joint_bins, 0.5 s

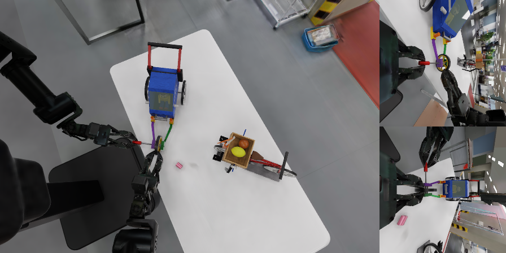R joints -28 -57 79 -110 -39 -2 -7, 348 -25 66, 49 74 -46, 83 -55 0, 12. L joints -4 60 -70 -125 38 5 38, 276 68 47, 70 -44 -56, -54 -84 0, 15. Camera 449 -166 899, 10 22 -97, 91 -42 0

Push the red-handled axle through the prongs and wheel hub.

128 128 128 128 128 128 128 0 128 127 128 129 127 128 128 0
